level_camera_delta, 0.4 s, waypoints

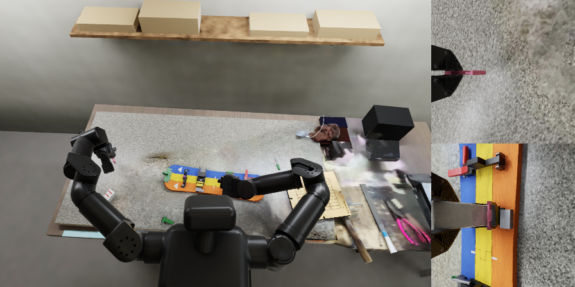R 69 1250 559, 5 86 52, -99 -1 12, 33. L -579 1264 710, -13 94 31, -92 0 -39, 6. Camera 1344, 0 85 53, 100 0 0

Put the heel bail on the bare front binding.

R498500499500506500467 L500500500500500500494
